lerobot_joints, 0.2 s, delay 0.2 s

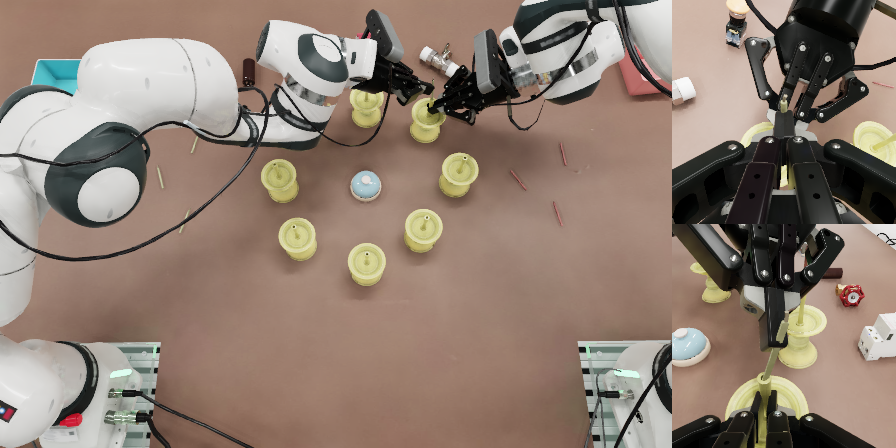R joints 2 34 22 -115 74 143 -134, 546 -149 94, 1 79 -61, 100 -2 0, 8. L joints -28 50 -22 -83 -76 155 96, 552 -125 155, 6 -85 -53, -93 -24 27, 3. Camera -36 21 1051, 32 4 -95, 0 -100 -4
{"right_j1.pos": 2.4, "right_j2.pos": 33.8, "right_j3.pos": 22.4, "right_j4.pos": -114.5, "right_j5.pos": 73.8, "right_j6.pos": 142.8, "right_j7.pos": -133.6, "right_grip.pos": 9, "left_j1.pos": -28.1, "left_j2.pos": 50.1, "left_j3.pos": -22.0, "left_j4.pos": -82.5, "left_j5.pos": -76.5, "left_j6.pos": 155.2, "left_j7.pos": 95.9, "left_grip.pos": 3}

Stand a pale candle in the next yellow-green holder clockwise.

{"right_j1.pos": 2.6, "right_j2.pos": 34.1, "right_j3.pos": 22.3, "right_j4.pos": -114.4, "right_j5.pos": 73.4, "right_j6.pos": 142.9, "right_j7.pos": -133.3, "right_grip.pos": 0, "left_j1.pos": -28.9, "left_j2.pos": 49.4, "left_j3.pos": -27.6, "left_j4.pos": -84.9, "left_j5.pos": -88.5, "left_j6.pos": 171.2, "left_j7.pos": 118.9, "left_grip.pos": 0}
